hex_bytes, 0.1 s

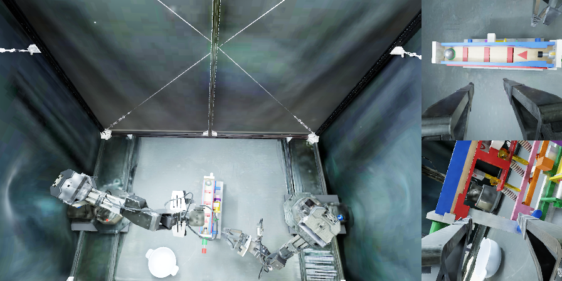R 87 1103 116, -83 0 55, 26 89 39, 50. L -42 925 182, 52 79 32, 3 36 -93, 32. Camera 1244, 2 89 45, 100 -2 0

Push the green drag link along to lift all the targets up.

8148318247DA81E8E53518008008008008008007E0
